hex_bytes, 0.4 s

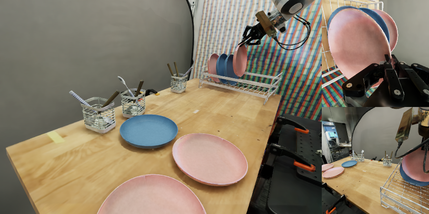R 483 32 1008, -51 69 52, -48 -73 49, 6. Camera 319, 1 42 91, 100 -3 0

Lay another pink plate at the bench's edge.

7FB7F680E800800800FFE
